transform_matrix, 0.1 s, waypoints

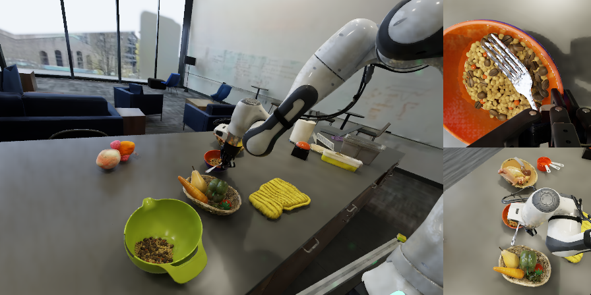R 601 187 59, 27 -2 -96, -96 8 -27, 6. Camera 25 572 476, 77 -47 -42, -43 -88 21
matrix: -0.083 -0.959 0.272 0.601 -0.997 0.080 -0.024 0.187 0.001 -0.273 -0.962 0.059; gripper: 0.006

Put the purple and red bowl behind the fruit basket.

matrix: -0.043 -0.957 0.288 0.611 -0.999 0.040 -0.018 0.201 0.006 -0.288 -0.957 0.034; gripper: 0.000
